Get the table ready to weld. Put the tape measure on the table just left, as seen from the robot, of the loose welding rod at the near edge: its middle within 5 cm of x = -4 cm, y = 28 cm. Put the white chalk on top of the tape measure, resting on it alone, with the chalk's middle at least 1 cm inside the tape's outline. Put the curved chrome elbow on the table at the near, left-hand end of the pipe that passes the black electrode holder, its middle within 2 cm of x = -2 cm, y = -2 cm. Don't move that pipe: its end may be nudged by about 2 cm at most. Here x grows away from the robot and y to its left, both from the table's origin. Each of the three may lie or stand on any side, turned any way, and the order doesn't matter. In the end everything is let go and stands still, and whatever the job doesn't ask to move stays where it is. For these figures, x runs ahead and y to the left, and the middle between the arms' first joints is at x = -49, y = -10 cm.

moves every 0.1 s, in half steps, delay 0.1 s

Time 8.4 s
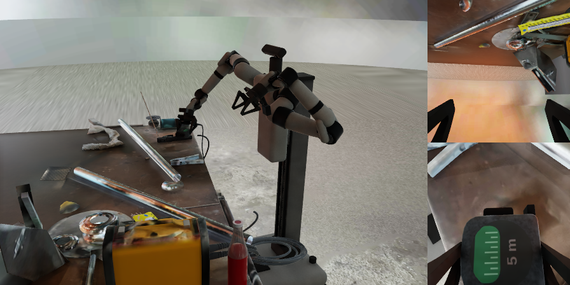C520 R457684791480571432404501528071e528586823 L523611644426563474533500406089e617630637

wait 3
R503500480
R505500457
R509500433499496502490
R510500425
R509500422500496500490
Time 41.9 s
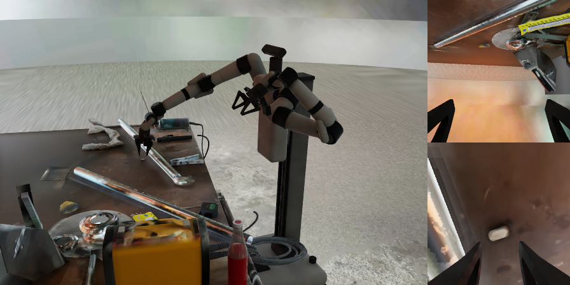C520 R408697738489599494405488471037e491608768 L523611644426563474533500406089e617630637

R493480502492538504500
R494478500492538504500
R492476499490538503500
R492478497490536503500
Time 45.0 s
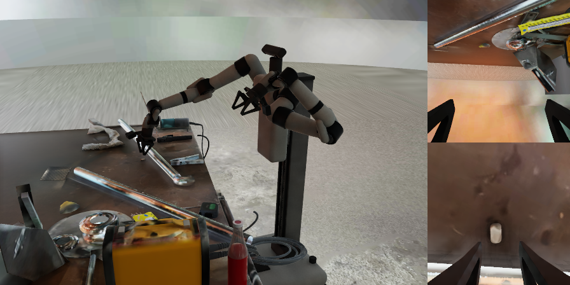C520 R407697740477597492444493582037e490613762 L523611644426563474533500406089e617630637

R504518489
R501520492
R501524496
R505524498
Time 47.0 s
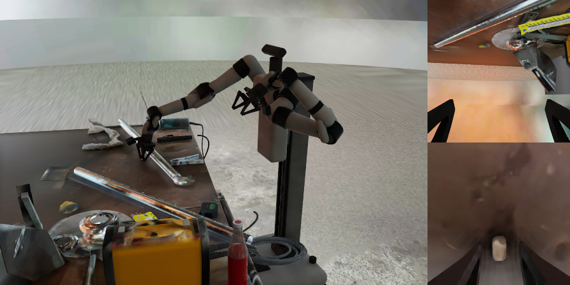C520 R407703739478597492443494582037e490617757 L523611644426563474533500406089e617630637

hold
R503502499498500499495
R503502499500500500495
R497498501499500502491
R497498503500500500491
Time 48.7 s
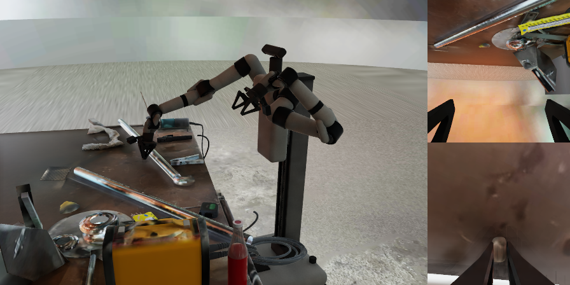C520 R409696737480597490443497582013e490612759 L523611644426563474533500406089e617630637

R487422506
R490468503e499494515
Re499510508
R506510502
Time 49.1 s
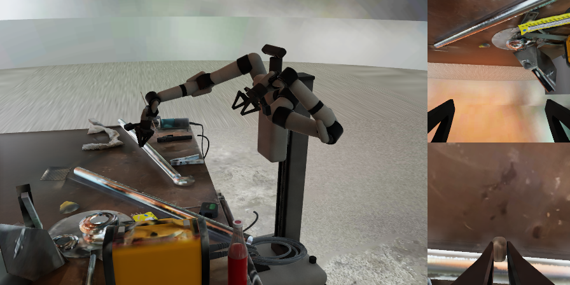C520 R406685737477597490443495582013e490605762 L523611644426563474533500406089e617630637

R503502503
hold
hold
hold
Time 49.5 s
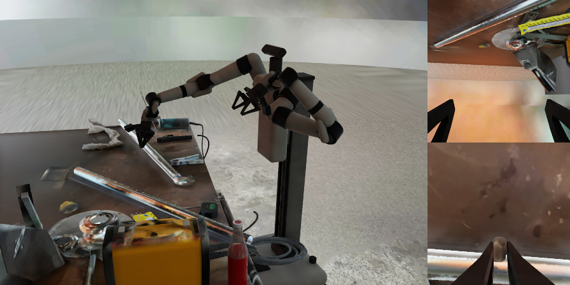C520 R406686738477597491443494582013e490606764 L523611644426563474533500406089e617630637

hold
R517500476497494501500
R532500454492488504500
R539502446490484503500
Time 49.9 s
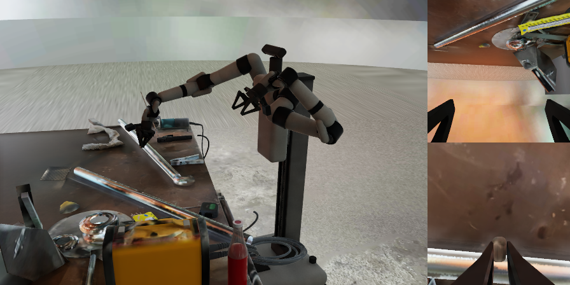C520 R408684734476596488441496580013e490607766 L523611644426563474533500406089e617630637

R538506454492484504500
R537506456492486504500
R539504446490484505500
R540504444490484505500
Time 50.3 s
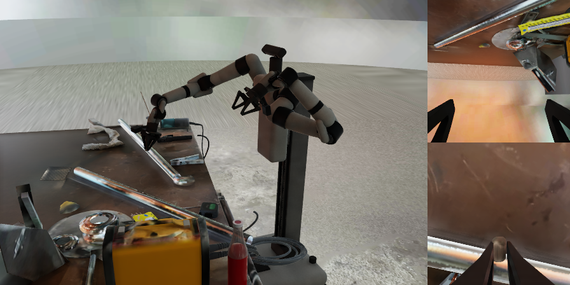C520 R416684723476595479432499573013e491610774 L523611644426563474533500406089e617630637

R539504446490484505500
R538504448490484503500
R539504446490484503500
R540502442490484505500
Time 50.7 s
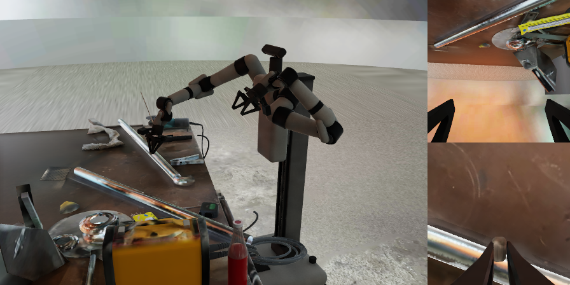C520 R424684711476592470424502565013e491612777 L523611644426563474533500406089e617630637

R541502440490484505500
R540504442490484505500
R540504442490484505500
R543504441490484505500
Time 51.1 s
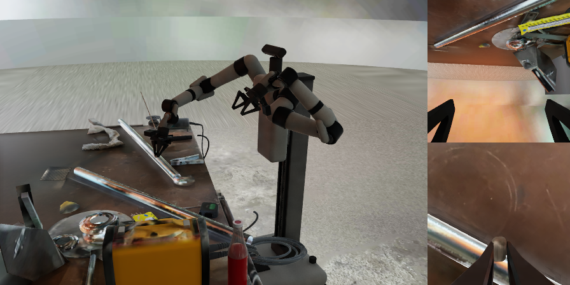C520 R433684698478588459416504554013e492614777 L523611644426563474533500406089e617630637

R541502440492484505500
R540500438492484505500
R542500432490484505500
R544500433490484505500
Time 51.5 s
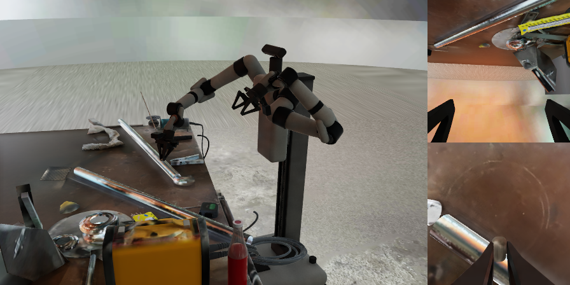C520 R440684688479586453411504546013e492616776 L523611644426563474533500406089e617630637

R545502435490484503500
R546500434490486503500e502528477
R544498433490486503500e503528475
R548502432491486501500
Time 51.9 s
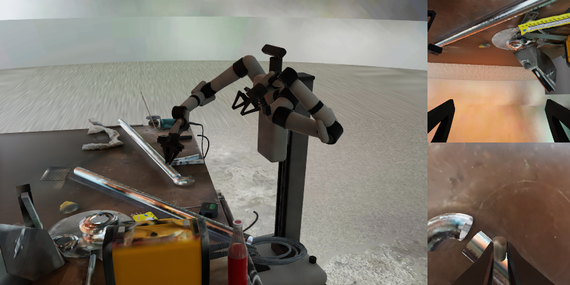C520 R448685677482583447407504537013e492619773 L523611644426563474533500406089e617630637

R541496434492486504500
R542494432492488505500
R547500434492488504500
R546504438493488502500
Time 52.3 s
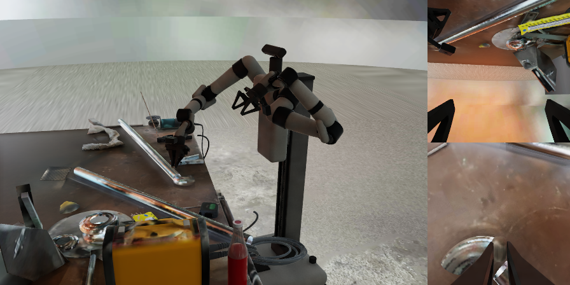C520 R458683663485579440404503528013e493623766 L523611644426563474533500406089e617630637

R542502437493490502500
R540500436495492502500
R545500435495490502500
R543500435495492502500e513526458
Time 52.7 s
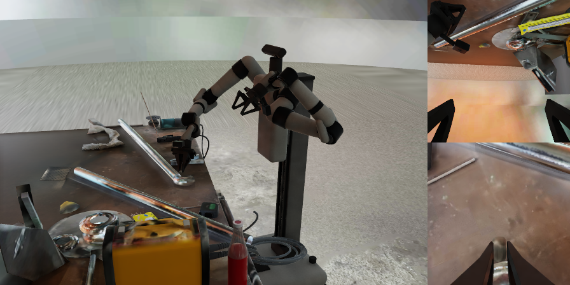C520 R465683652488577437403503522013e494626759 L523611644426563474533500406089e617630637

R542500437493492502500e514528456
R546504438494492500500
R539500440495494502500
R540498436497494503500
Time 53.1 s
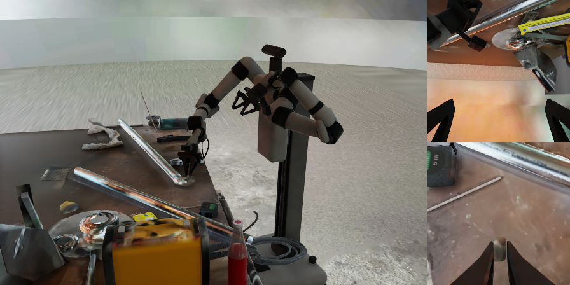C520 R473683639490574434401502517013e497630750 L523611644426563474533500406089e617630637

R546498434496494501500
R546498434496494501500
R545498435495494502500
R545498435495494502500e527514448
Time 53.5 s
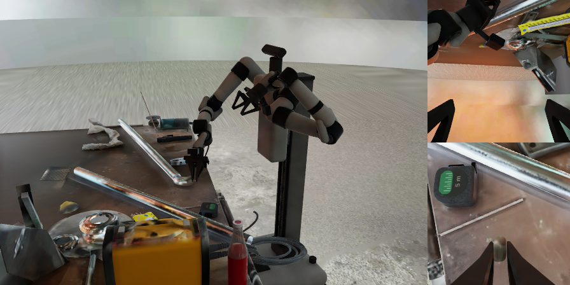C520 R481683629492573432401502514013e500630741 L523611644426563474533500406089e617630637

R545496435495494502500e530512447
R547500441496494499500
R535496451
R530496458497496501500
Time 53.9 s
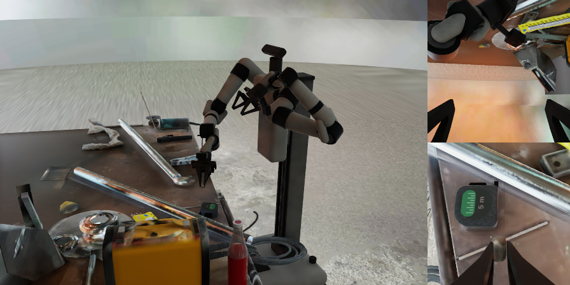C520 R489684617494572431401501510013e505631731 L523611644426563474533500406089e617630637

R518496473
R515498478
R514502480498498499500
R516500478
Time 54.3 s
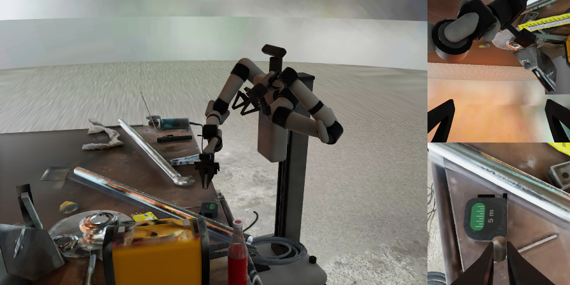C520 R492683612494571430400501510013e507630727 L523611644426563474533500406089e617630637

R516496480
R512498483497496501500
R512500485
R511502487e510508491
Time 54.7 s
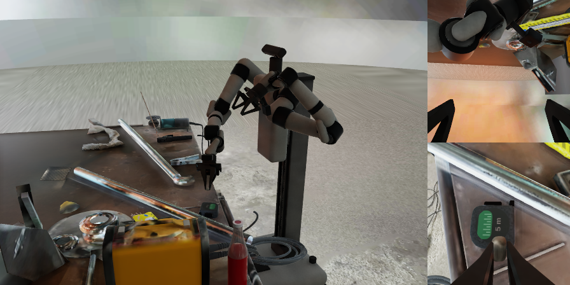C520 R494682610494570429400501508013e508630724 L523611644426563474533500406089e617630637

R511500487e510508489
R516502487
R505500491
R501500496
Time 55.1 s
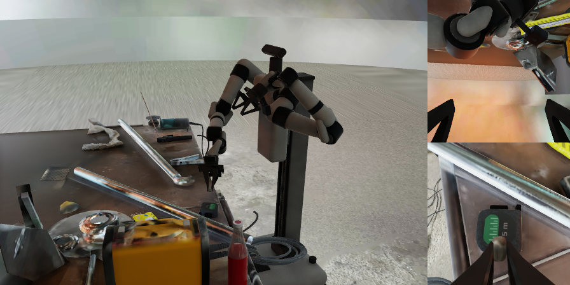C520 R496683607495570429400500507013e510631723 L523611644426563474533500406089e617630637

hold
hold
hold
hold
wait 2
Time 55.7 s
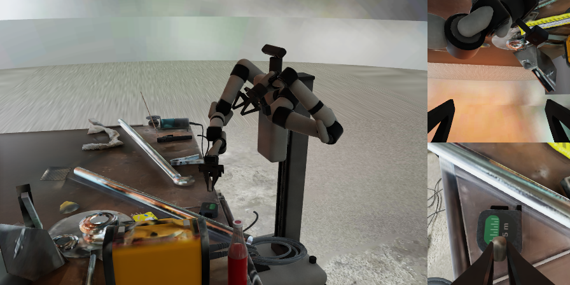C520 R496683607495570429400500507013e510631722 L523611644426563474533500406089e617630637

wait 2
R501516492
R501530485
R503532486
R505520485
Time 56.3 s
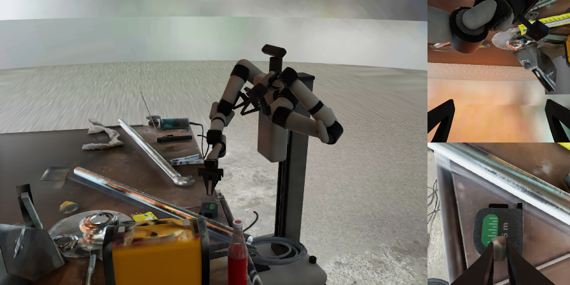C520 R496689606495571430400500507013e512630720 L523611644426563474533500406089e617630637

R504514484
R502510488
R503508491
R503508492
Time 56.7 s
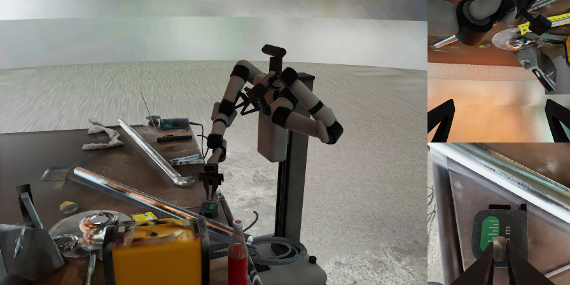C520 R496691604495571429400500507013e514629717 L523611644426563474533500406089e617630637

R501508492
R501508492
R501508492
R503502492
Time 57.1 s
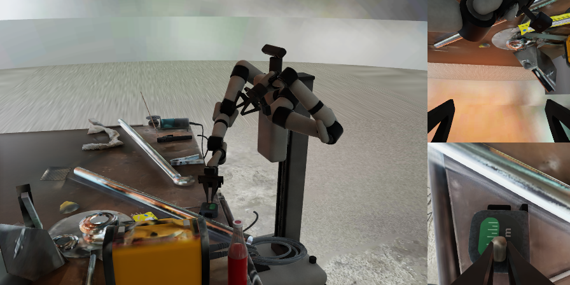C520 R496694603495571429400500507013e516628715 L523611644426563474533500406089e617630637

R503498497e501510503
Re501512504
hold
R497502501
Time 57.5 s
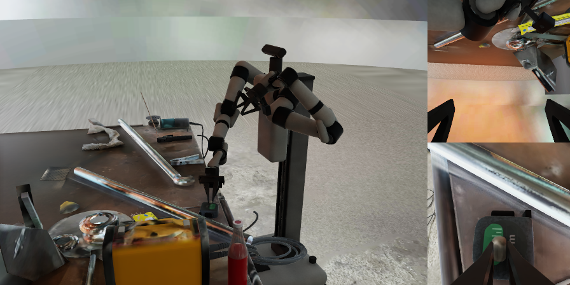C520 R497693602495570428400500507013e517628714 L523611644426563474533500406089e617630637

R497504503
hold
hold
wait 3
R500500500500500500514
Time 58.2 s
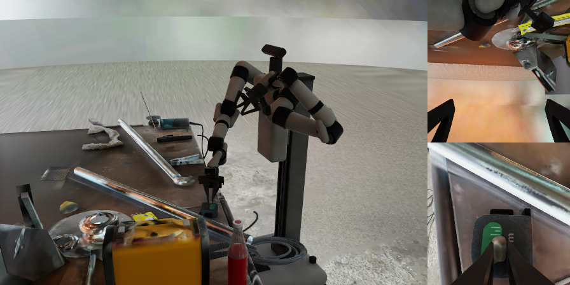C520 R496693602495570429400500507013e517629714 L523611644426563474533500406089e617630637

R500500500500500500514
R500500500500500500509
hold
hold
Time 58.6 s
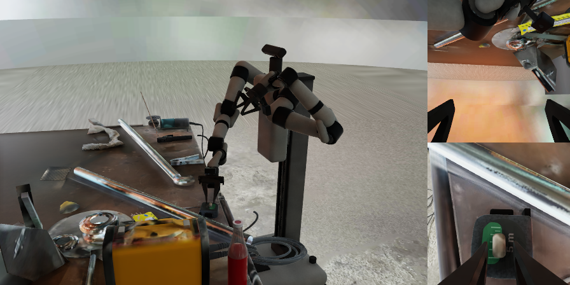C520 R496693602495570429400500507025e516629715 L523611644426563474533500406089e617630637

hold
R501482504
R501466509
R500448517
R497438525
